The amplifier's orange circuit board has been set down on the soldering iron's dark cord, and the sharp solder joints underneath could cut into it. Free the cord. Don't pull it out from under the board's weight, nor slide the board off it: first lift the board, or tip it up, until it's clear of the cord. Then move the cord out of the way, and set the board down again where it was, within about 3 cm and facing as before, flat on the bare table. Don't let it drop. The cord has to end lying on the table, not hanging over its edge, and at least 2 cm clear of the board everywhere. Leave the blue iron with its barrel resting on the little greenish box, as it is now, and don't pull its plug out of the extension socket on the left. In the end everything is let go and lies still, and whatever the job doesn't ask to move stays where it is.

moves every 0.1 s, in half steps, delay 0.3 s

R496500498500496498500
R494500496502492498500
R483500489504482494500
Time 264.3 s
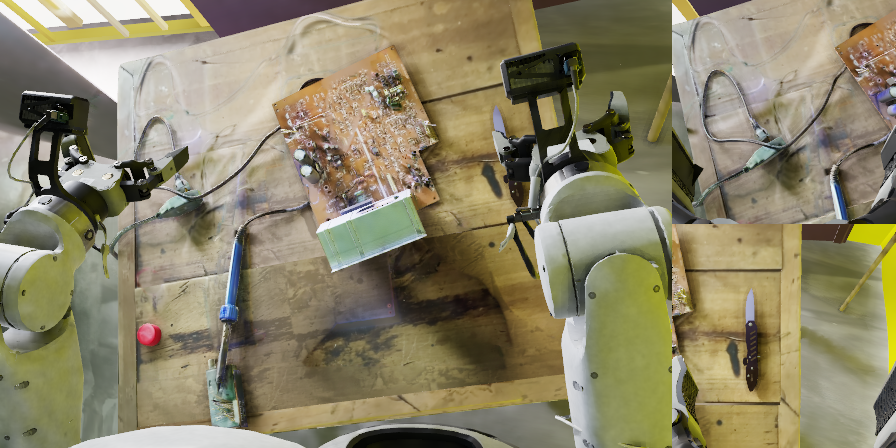C567 R512676327493561579599497511121e519668205 L391667331516556581598502480121e376664209

R479502481503474490500
R469504474505462484494
R462504470507454482494
R460506464507450480493
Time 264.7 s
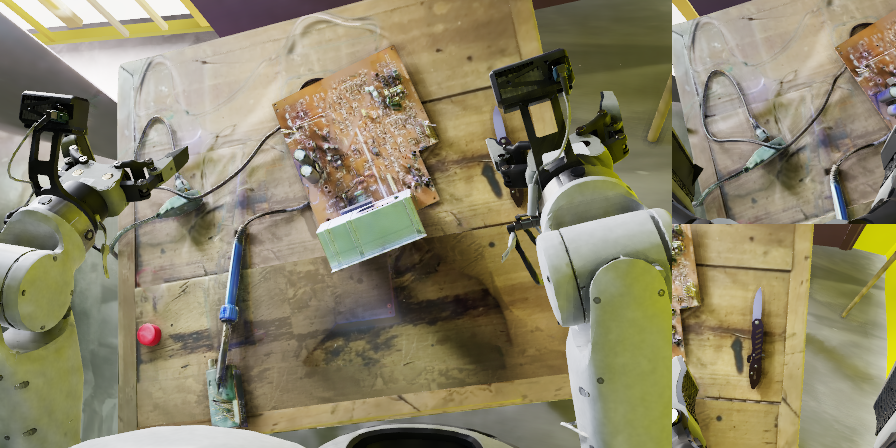C567 R508676326485560579597493523121e523667202 L391667331516556581598502480121e376664209

R460506464507448478500
R458508464507446478494
R454508464507446478500
R454510466507446478494
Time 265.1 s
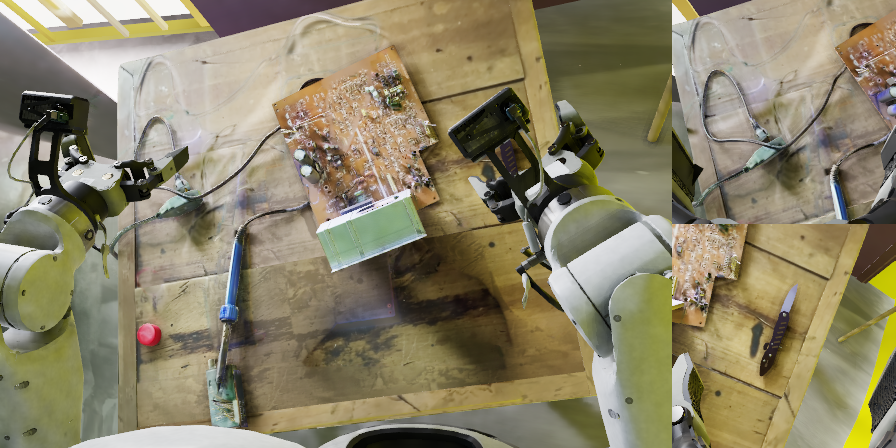C567 R499676319466559574581478555113e533663199 L391667331516556581598502480121e376664209

R452510468509446480500
R448510471509446480493
R442512471507446480495e571456552
R437512475509446480493e568454567
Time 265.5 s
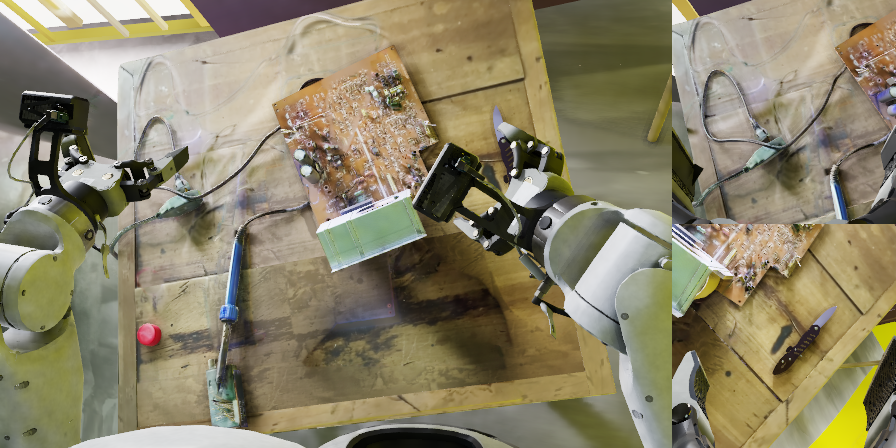C567 R489677312448561560549464579106e544657202 L391667331516556581598502480121e376664209

R443518475509446476495
R439516475509446478493
R439510479509448480500e522470583
R447508483507458486495e532454584
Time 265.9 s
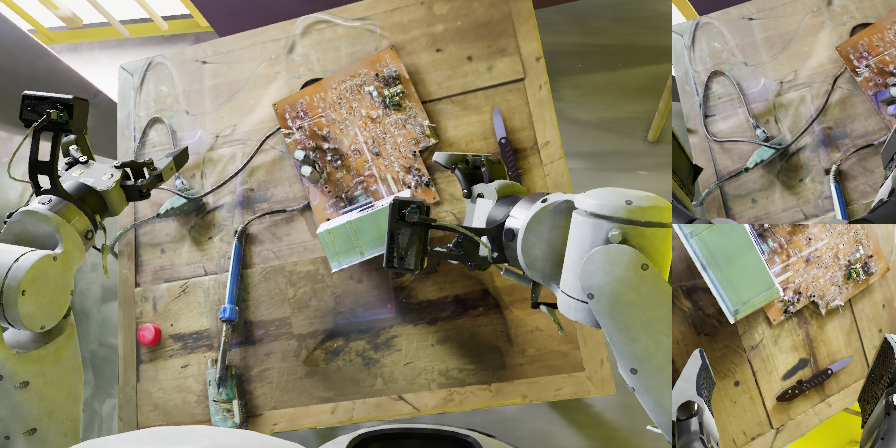C567 R477680307438565543515456588099e553652211 L391667331516556581598502480121e376664209

R465510488507466486500
R480508493503478488500
R486502497502486494500e512472537
R496500500502494496500e511480521
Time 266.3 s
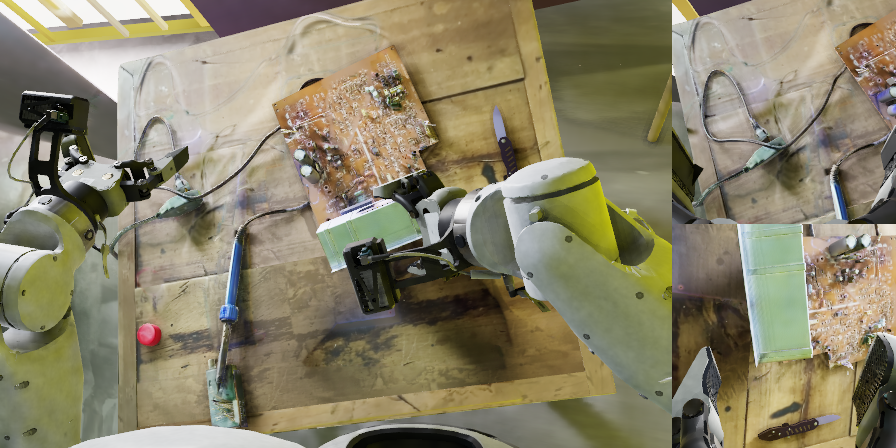C567 R465683302435571525479451585092e557647225 L391667331516556581598502480121e376664209

R502502502
hold
hold
hold
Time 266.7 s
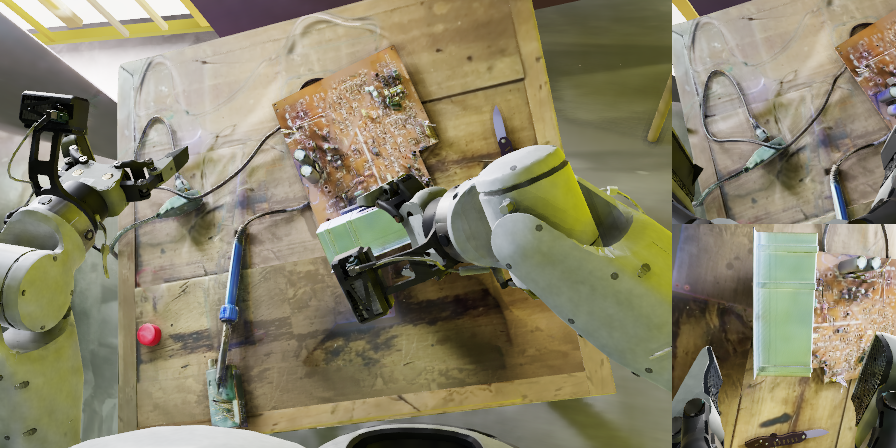C567 R463683301436574521470451582091e558643231 L391667331516556581598502480121e376664209

R482524505502500500495
R468542508502500502495
R462546502e485504523
R476528499e501488524
R486522503500498498495
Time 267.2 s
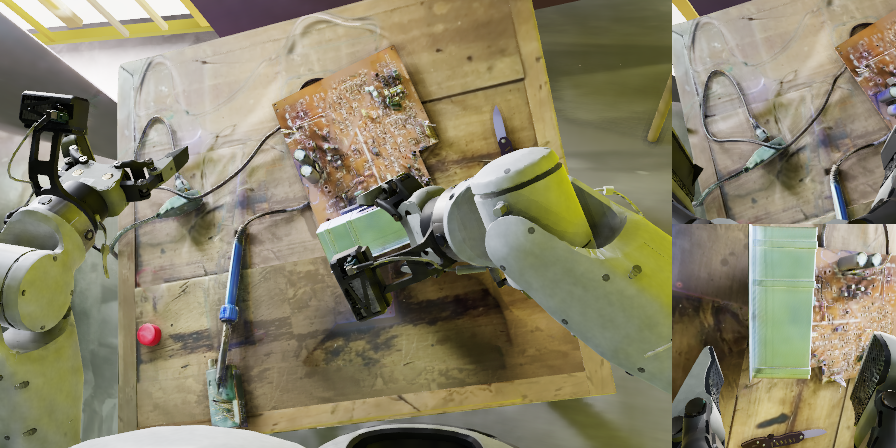C567 R460687303436573522470450581087e557643233 L391667331516556581598502480121e376664209

R486522507502500498495
R480522501
R482518499e501486522
R486516501e505478526
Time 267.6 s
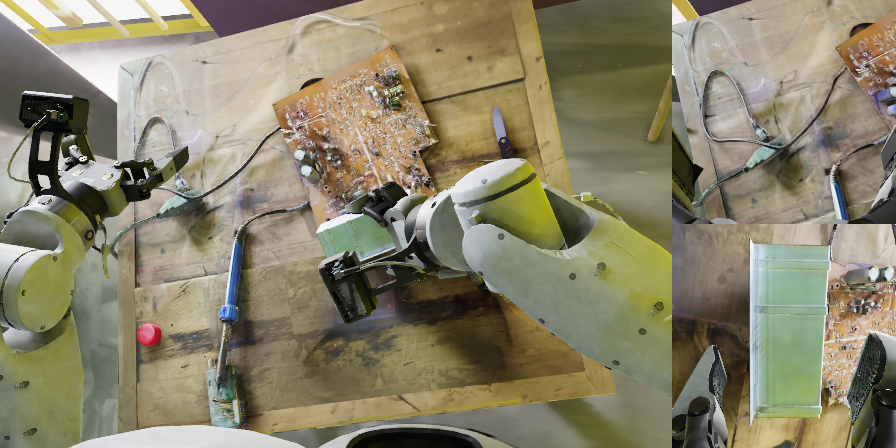C567 R456693303436574522470450581083e556643236 L391667331516556581598502480121e376664209

R496514502
R494510504
R490512501
R488510501500498502500e499492514
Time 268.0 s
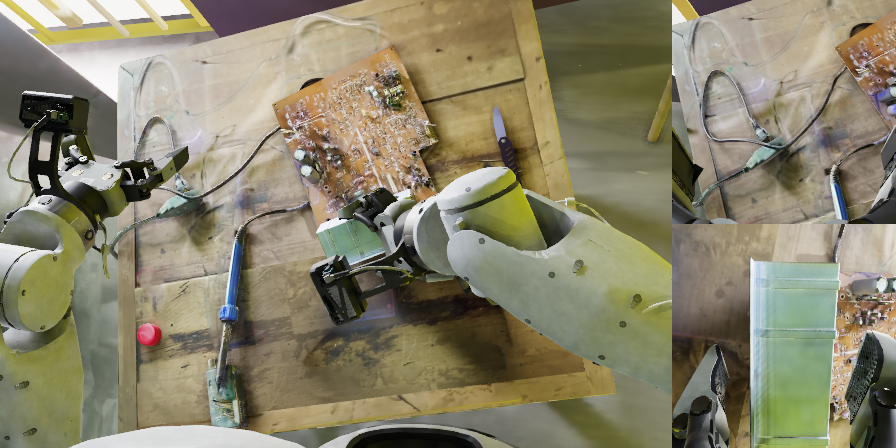C567 R453696304436573522470450581082e555642239 L391667331516556581598502480121e376664209

R492508500e503486516
R500504502500500500460
R502502502500500500460
R500500498500500500460
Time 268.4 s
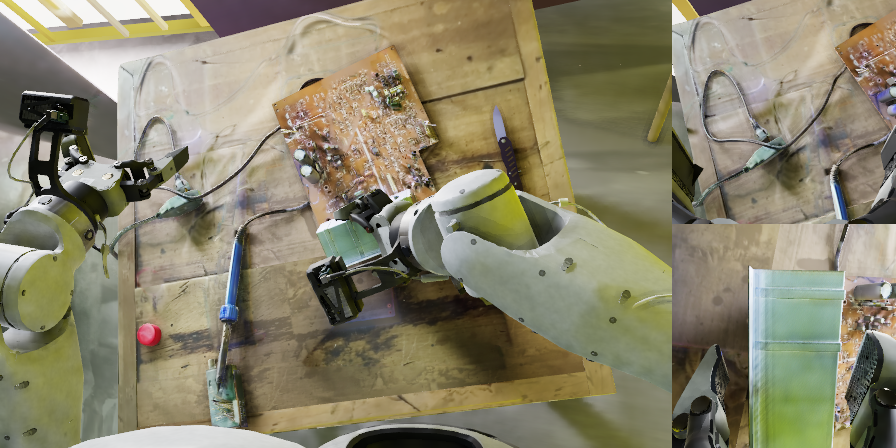C567 R451698304435573521470449581082e554642241 L391667331516556581598502480121e376664209

R502502498500500500460
R502502498500500500460
R500502498500500500460
hold
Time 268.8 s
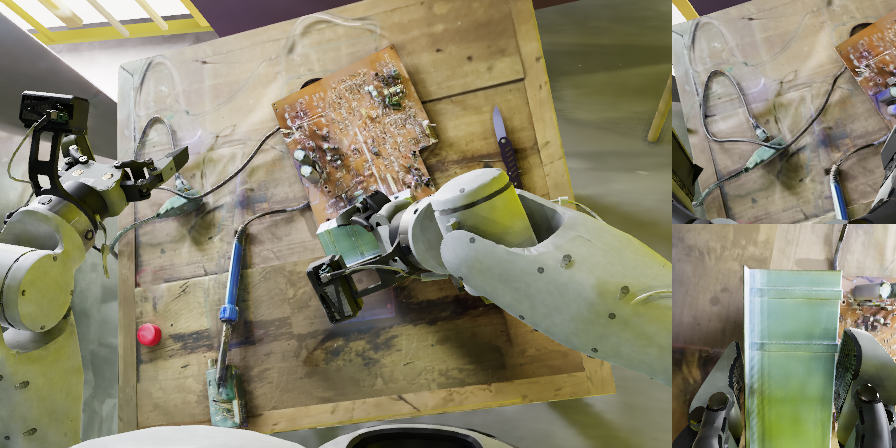C567 R451698304435573522471449581060e555641242 L391667331516556581598502480121e376664209

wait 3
R500492500
R500484500
R500466500
R498446504
R508432506504502502490e522466509 L508504502
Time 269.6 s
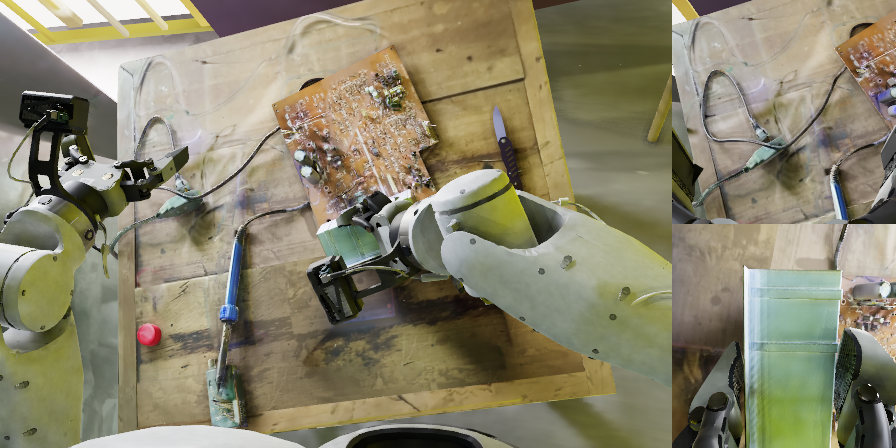C567 R452698304435573522471450581060e555641242 L391667331516556581598502480121e376664209

R520428507504506502460e532458502 L514508503498502500500
R556452505504516500460 L536518506494504500490
R578472502504524502460 L551524511490504503490
R598484497504528500490 L577534516488506503480
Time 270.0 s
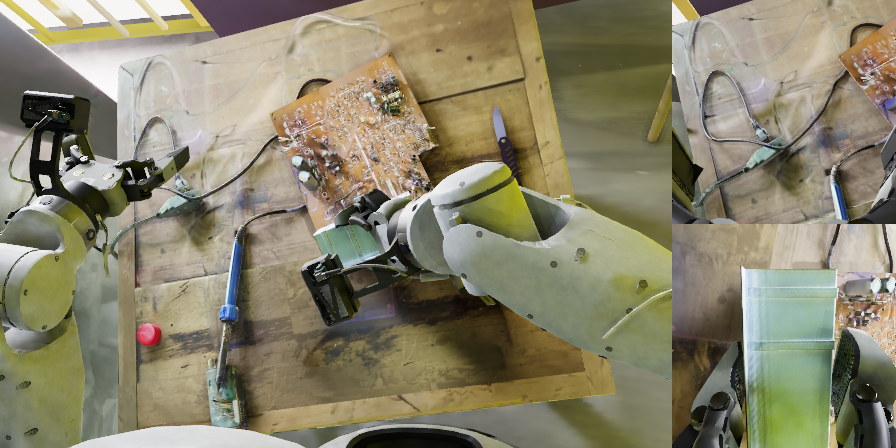C567 R454689302436574522471451583057e559636240 L392668332516557581598502479121e376664210

R606488492502530500490 L593542519486508503485
R596488493502528500490 L607548520484510501477
R586490493502524500490 L609548522484510501484
R566488495504518500490 L607546520484510503478
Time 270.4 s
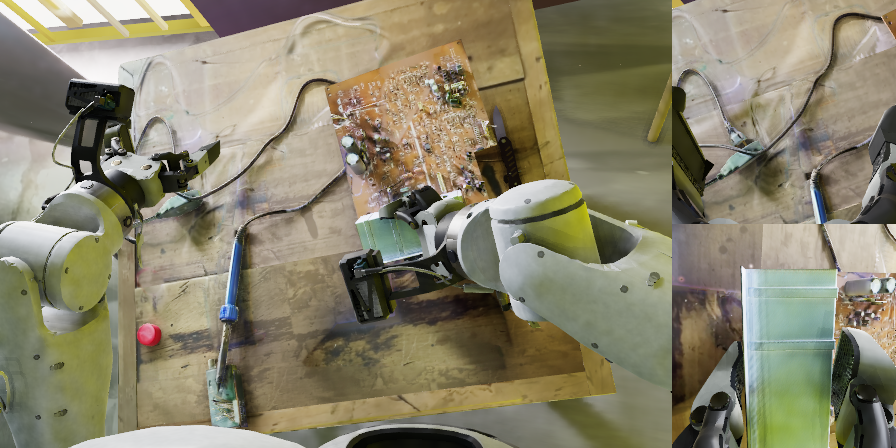C567 R472686301441573534488450586057e569626231 L405675334517564575597503476099e381664216

R554488497504514500490 L603544521484510503485
R534488500502510502490 L585536518486508503484
R520488505502506502490 L567530514488506503491
R506488508 L543518510494504500492
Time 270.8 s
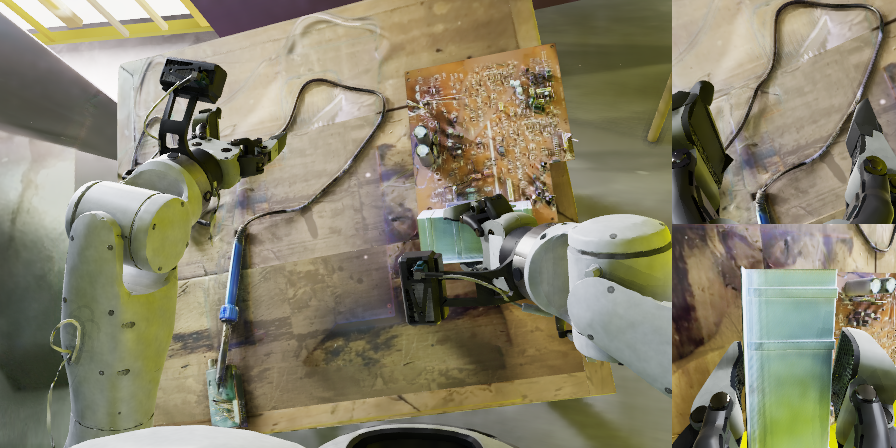C567 R487686298447574542500450587057e575616221 L426685338520573566595501470072e389664225

R498486508 L528510505496504500500
R494486508 L512504501
R494486508 L506500502e492500506
R497486510
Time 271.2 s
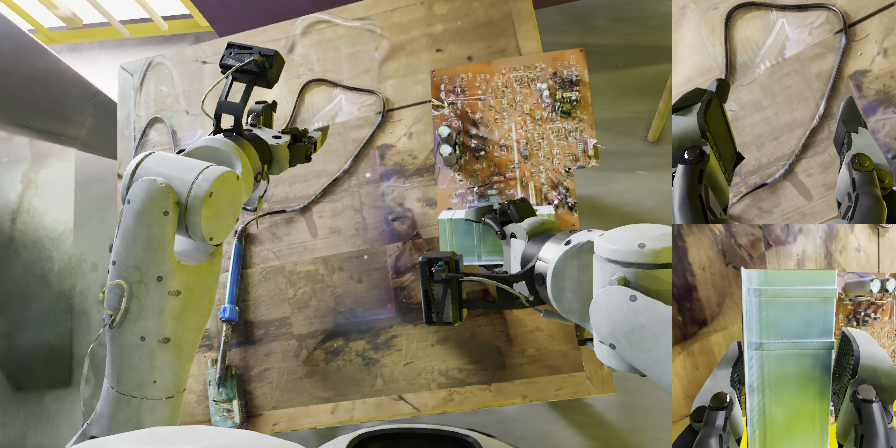C567 R490686298449574543502451587057e576613219 L435689340522576561594500467061e394662231

R497486510
R496490506
R498494504
R498496502
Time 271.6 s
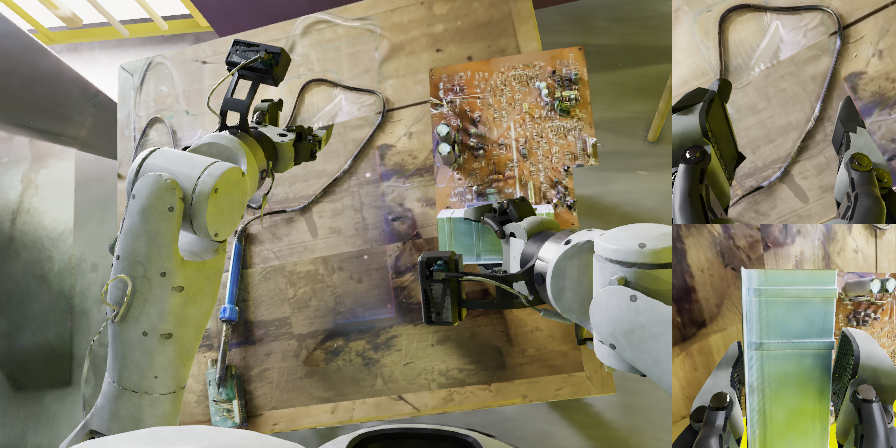C567 R489685298448574543502450587057e576612219 L436689341522576561594500466061e393662232

hold
hold
hold
hold
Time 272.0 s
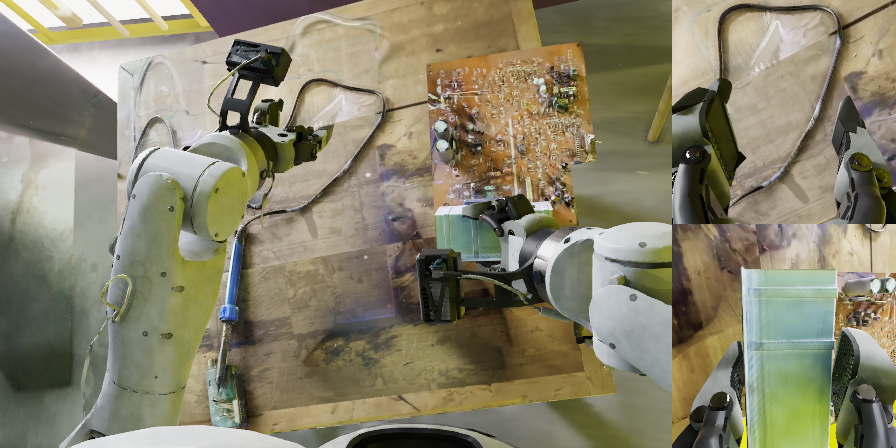C567 R489684299448573544503450586057e576612219 L436689341522577560594500466061e393662233

L504506500498502502500
L508514502494506502500
L520528505488514507489
L528536507484518509489
L540548508479524513482
L549558509473530515488
L545552512477526513485e512460579
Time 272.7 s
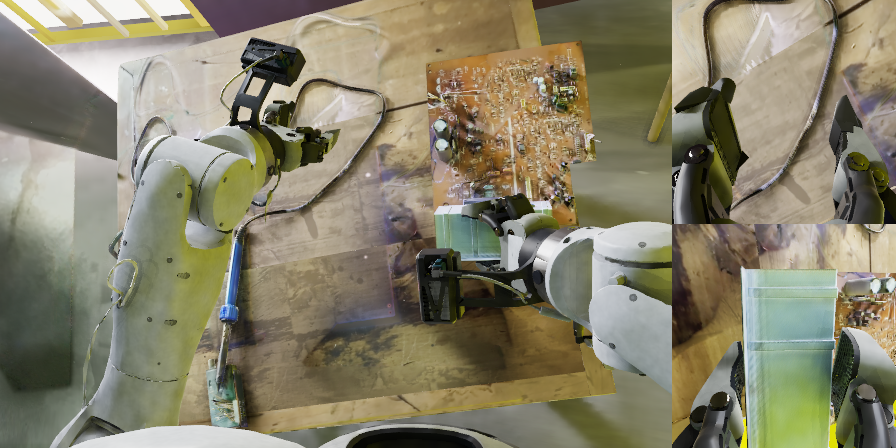C567 R489684299448573544503450586057e576612219 L439695341523582552591501458051e394660239

L537540512481522511491e510458570
L520528509486516509492
L514516507492508504500
L510506503
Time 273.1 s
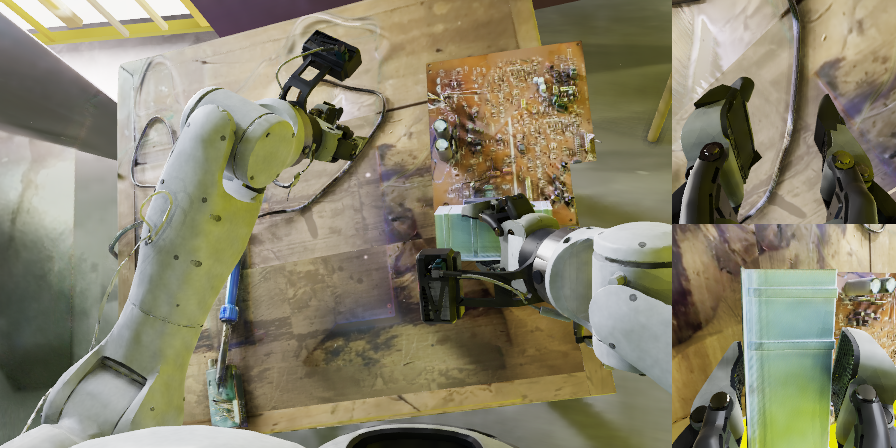C567 R489684299448573544503450586057e576612219 L448706342523592532581500442032e397654251

L506500502
L504498500
L504498500
hold
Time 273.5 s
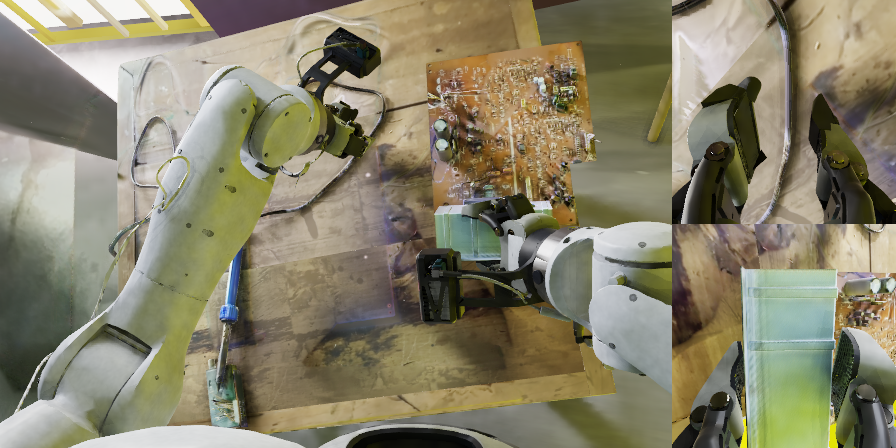C567 R489684299448573544503450586057e576612219 L449708343522593528579500439029e398650256

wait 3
L500512500
L502522500
L500524498
L498514500
L498512500500498502493
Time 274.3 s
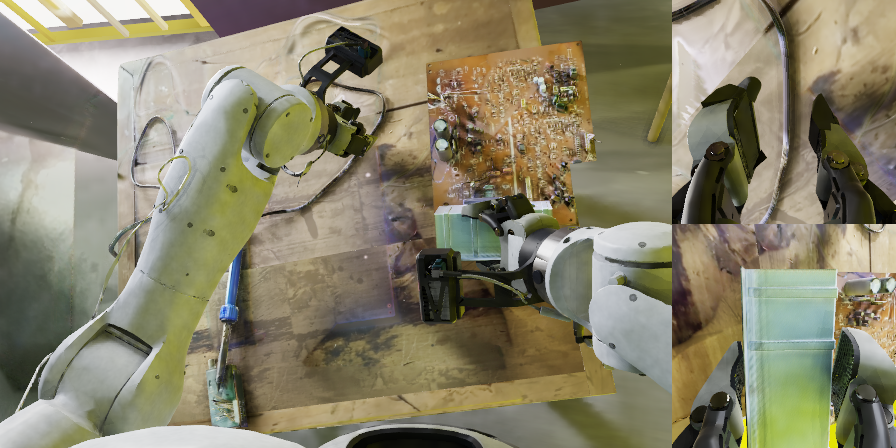C567 R489684299448573544503450586057e576612219 L450710343523593529579500439029e399650256

L498512500500498502493
L500514500e486496509
L500516500e485496511
L492516502
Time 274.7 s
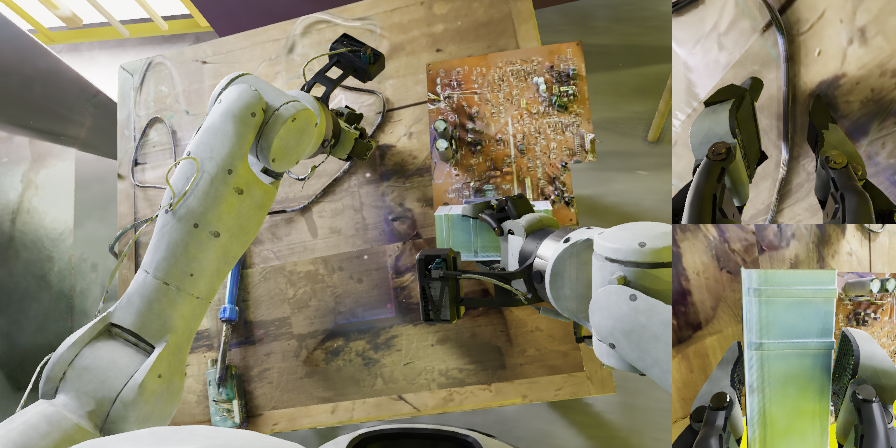C567 R489684299448573544503450586057e576612219 L450712343522593529579500439025e399650256

L494510500500498502478
L494506500500498500478
L496506498498500500489
L496504498
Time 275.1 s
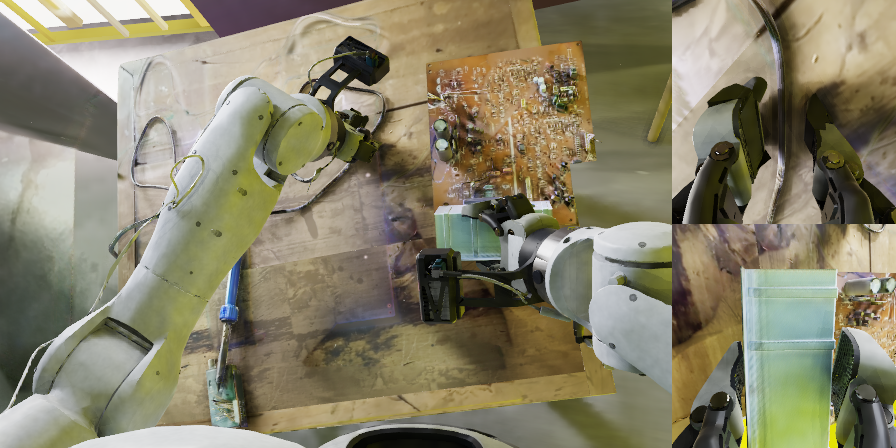C567 R489684299448573544503450586057e576612219 L451714343522593529579500439017e397650257

L496504498
L494504498
L496504498
L496504498
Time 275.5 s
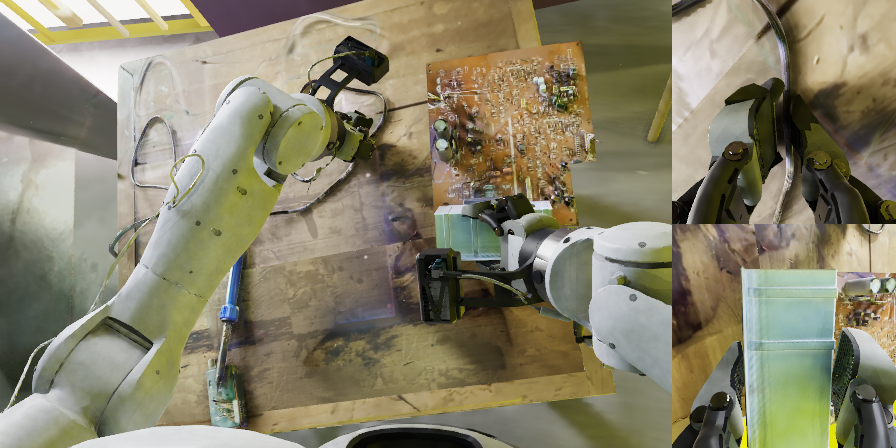C567 R489684299448573544503450586057e576612219 L451715343523593529580499439004e397649258

L496504498
L498504498
L498504498
L498502498
L498502498
L498504498
L498504498
L498502498
L498502498
L498504498
L498504498
L494496502
L492490506
L485488519500490500497
L480486533502480500497
L476486541504478500497
L474486543504478500497
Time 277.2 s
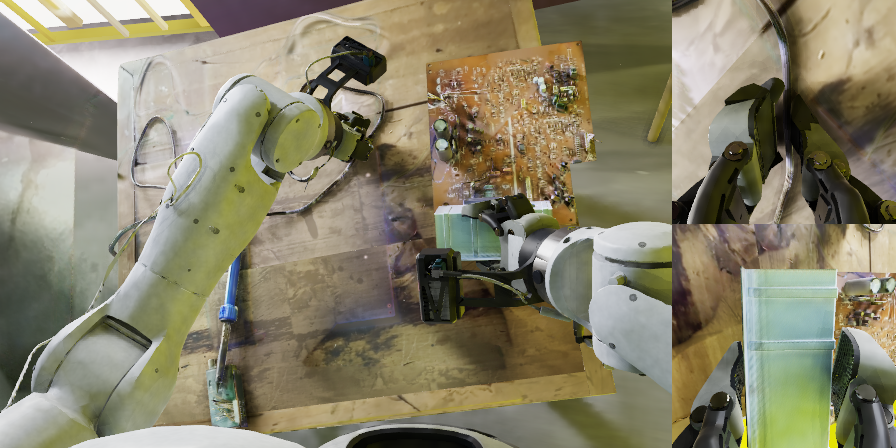C567 R489684299448573544503450586057e576612219 L449715344521594528581499442004e397649258

L470488542502476500497
L468488542504476500497
L466490540504478502497e493482522
L464490536504478502497e491480522
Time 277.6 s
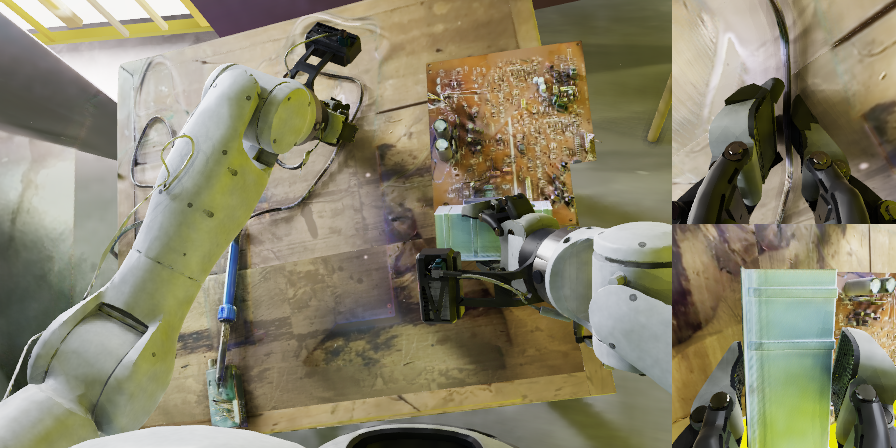C567 R489684299448573544503450586057e576612219 L442714350515594531589500455004e397647261

L458490534504478504497
L458492530504478504497
L455492528504478506497
L453492526502478506497
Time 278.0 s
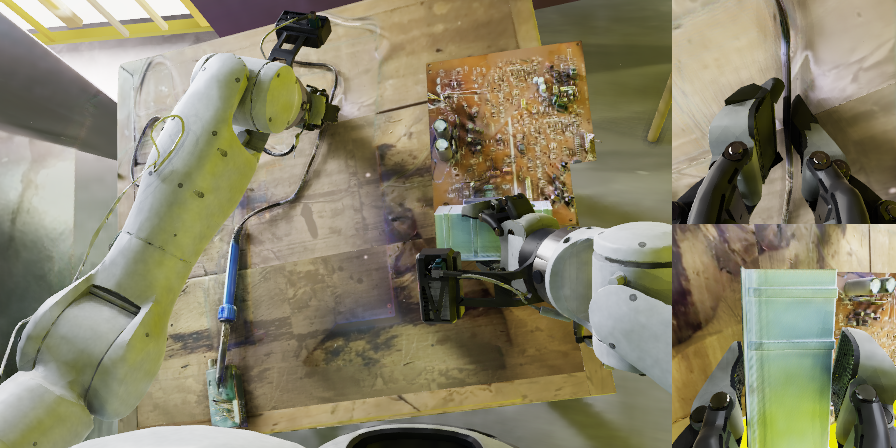C567 R489684299448573544503450586057e576612219 L435714357508594534596502471004e397644265

L453490521502478506497
L451490519504478506497
L451492515502478506497
L451492513502478508497
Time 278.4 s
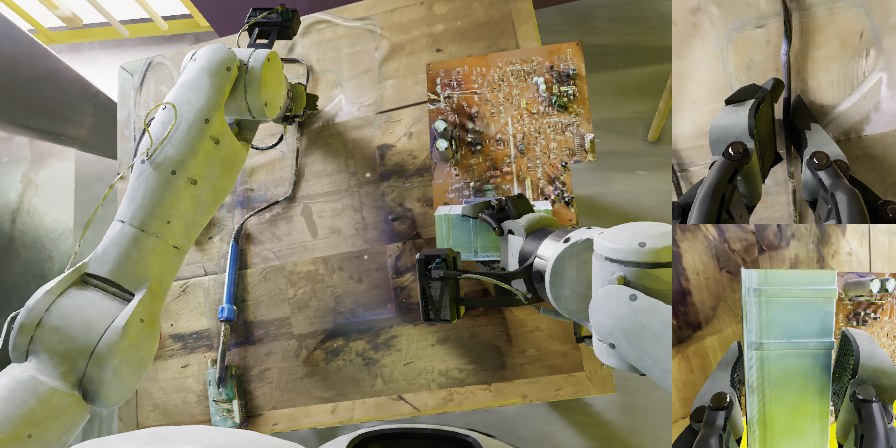C567 R489684299448573544503450586057e576612219 L423713361497594535599507490004e396641267

L450492509502478508497
L452492503502478506497
L450494499502476506497
L452494499500478508497
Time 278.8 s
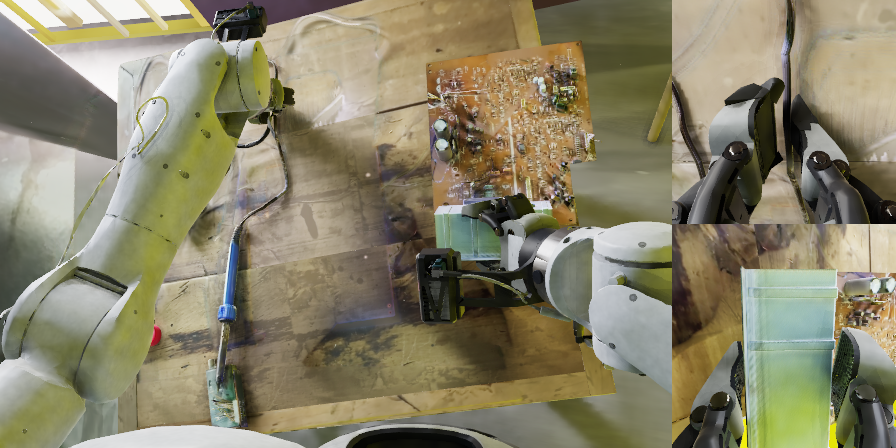C567 R489684299448573544503450586057e576612219 L414713362487593534599512504004e395640268

L454496494500478508497
L454494492500478506497
L455496488500480506497
L459498488500480506497
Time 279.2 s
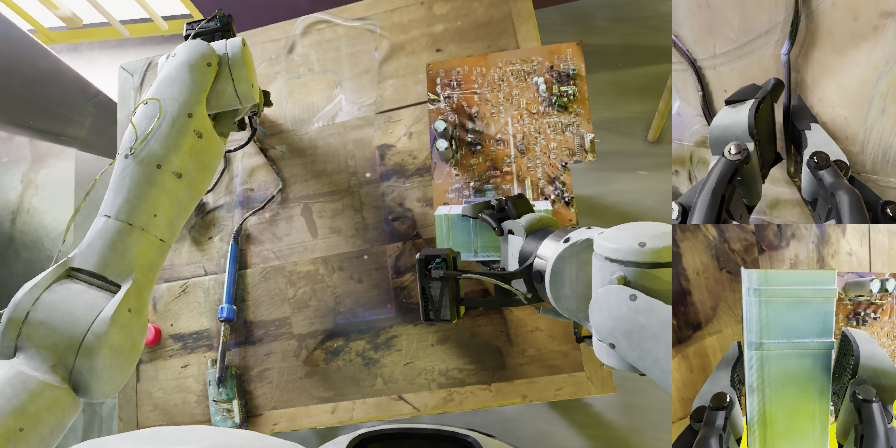C567 R489684299448573544503450586057e576612219 L402714360475592530596519523004e393641268

L472498491502486504497
L480496495502490502497
L492496500
L500494506
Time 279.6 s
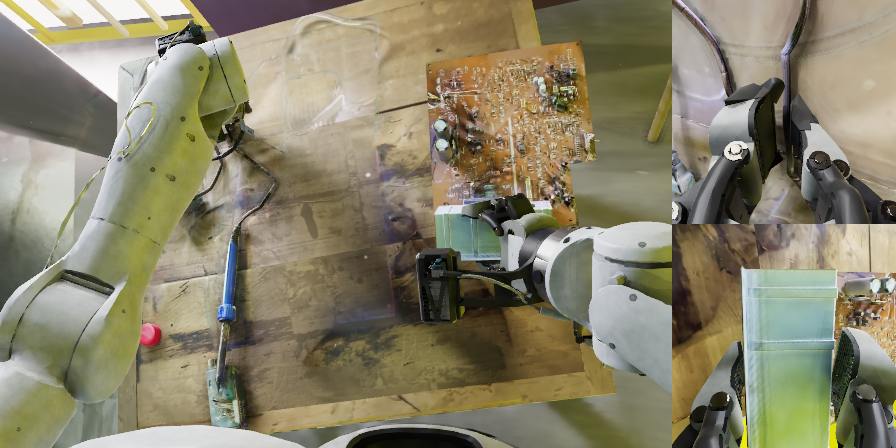C567 R489684299448573544503450586057e576612219 L394714358468591525591522535004e391641268

L502494506
L502494506
L502494506
L502494506
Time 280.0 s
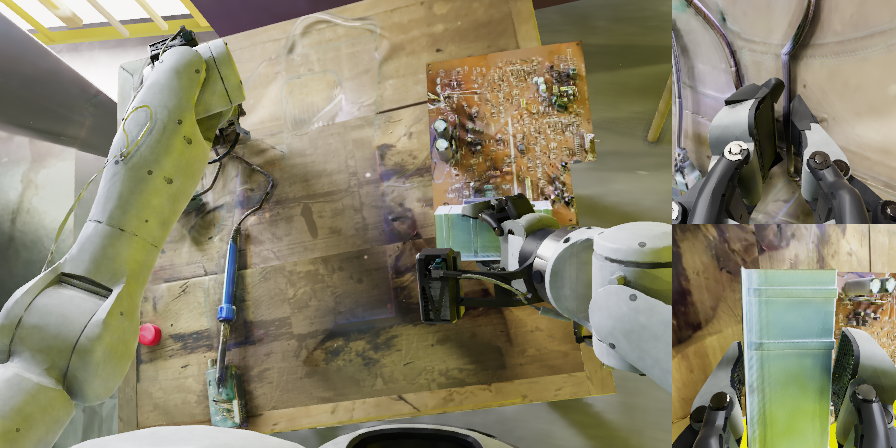C567 R489684299448573544503450586057e576612219 L392714357467591524590523538004e390642267

L502496504
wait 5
R496500502 L500500500500500500514
R490502503500498500490 L500500500500500500514
R476502503500494500490 L500490500500500500513
R468504504500492500490 L500480500500500500505
R454502506500488500490 L498460496502504500511
